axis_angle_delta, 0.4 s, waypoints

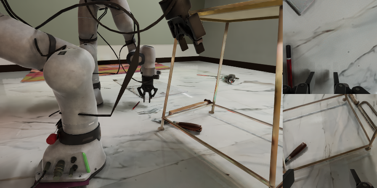R 352 -358 395, 47 2 -88, 0 -100 -3, 88. L 357 192 36, -2 -3 -100, 88 -47 -1, 33. Camera 82 -837 431, 21 93 -31, 97 -22 0

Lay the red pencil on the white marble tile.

left position: -6.5 2.1 4.0; rotation: -0.90 0.44 -0.10 9.8; gripper: 3.3
